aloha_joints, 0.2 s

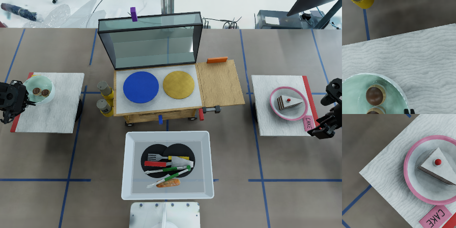R joints 53 -104 129 -80 121 5, 344 -516 212, 0 0 -100, 68 -73 0, 56. L joints -54 -86 -115 -114 -116 46, 467 481 183, 24 -5 -97, -95 17 -24, 4. Camera 177 -26 811, 35 -1 -94, -2 -100 0
[-0.942, -1.498, -2.007, -1.987, -2.028, 0.804, 0.04, 0.931, -1.813, 2.256, -1.401, 2.104, 0.090, 0.64]

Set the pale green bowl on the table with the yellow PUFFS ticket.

[-0.926, -1.500, -1.986, -2.012, -2.017, 0.791, 0.00, 0.931, -1.813, 2.256, -1.401, 2.104, 0.090, 0.64]
